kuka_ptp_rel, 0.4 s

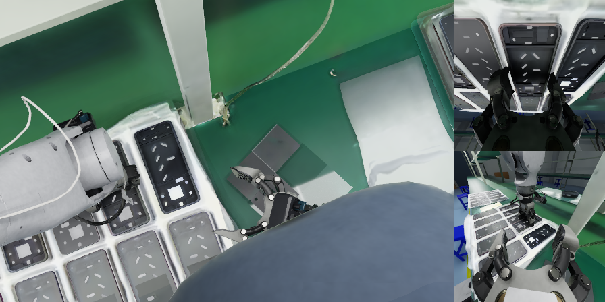R joints -109 -62 61 -105 -88 -15 -22, 273 -4 168, 61 79 0, 79 -61 0, 95. L joints -10 -76 58 -83 -71 27 -17, 378 162 40, 0 0 -100, 2 -100 0, 71. Camera 188 24 1068, 17 -7 -98, -38 -93 0

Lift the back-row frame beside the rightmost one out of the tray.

R: GRIP(96.4)
L: PTP_REL {A1 -3.40, A2 4.67, A3 -6.95, A4 -7.53, A5 -15.24, A6 11.04, A7 10.47}
L: GRIP(30.3)
